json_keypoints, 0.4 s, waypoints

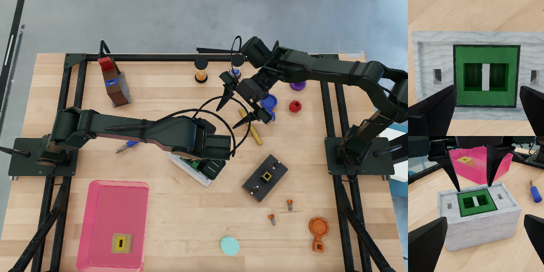R 77 -72 172, -59 70 -40, 76 65 1, 65. L -20 23 127, 13 -8 -99, -61 -79 -1, 55. Camera -226 -8 932, 31 0 -95, 0 -100 -1
{"right": {"points": [148.3, -155.8, 220.5, 44.6, -99.9, 172.1, 109.5, -44.3, 172.5]}, "left": {"points": [-36.1, 32.6, 245.3, -42.9, -7.1, 126.3, 2.4, 52.3, 127.3]}}

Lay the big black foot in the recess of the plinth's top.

{"right": {"points": [51.3, -214.2, 199.0, -44.5, -178.6, 123.0, 17.3, -119.4, 121.1]}, "left": {"points": [-36.2, 32.4, 245.3, -43.0, -7.2, 126.2, 2.5, 52.5, 127.4]}}
